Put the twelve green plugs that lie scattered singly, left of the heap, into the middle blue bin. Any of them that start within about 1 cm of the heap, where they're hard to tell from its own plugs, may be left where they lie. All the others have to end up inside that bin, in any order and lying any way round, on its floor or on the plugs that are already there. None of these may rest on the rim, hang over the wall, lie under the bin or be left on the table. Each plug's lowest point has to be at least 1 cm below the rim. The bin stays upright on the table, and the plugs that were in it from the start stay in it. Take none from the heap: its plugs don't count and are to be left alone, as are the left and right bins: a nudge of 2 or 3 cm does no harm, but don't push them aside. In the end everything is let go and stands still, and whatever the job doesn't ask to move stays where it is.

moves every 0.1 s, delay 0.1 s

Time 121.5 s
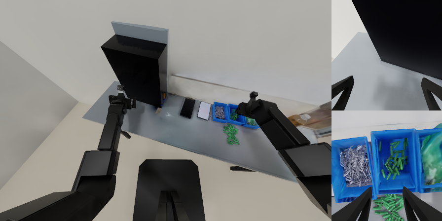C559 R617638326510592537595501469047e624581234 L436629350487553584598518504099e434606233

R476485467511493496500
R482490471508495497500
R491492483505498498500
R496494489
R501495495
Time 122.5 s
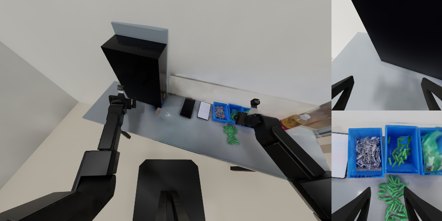C559 R609632315514584552597498477049e624582217 L436629350487553584598518504099e434606233

R500500494
R500500494
R500500494
R500500494
R500500494
R500500495
R500499498
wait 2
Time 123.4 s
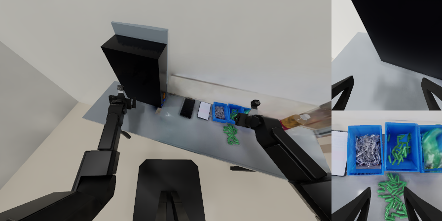C559 R609633313514585551597499477049e624582216 L436629350487553584598518504099e434606233

hold
hold
hold
hold
hold
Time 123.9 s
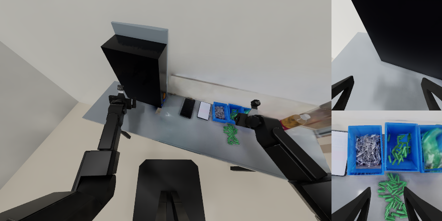C559 R609632313514585551597499477049e624582216 L436629350487553584598518504099e434606233

hold
hold
hold
hold
hold
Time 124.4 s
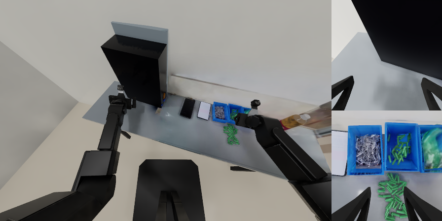C559 R609632313514585551597499477049e624582216 L436629350487553584598518504099e434606233

done
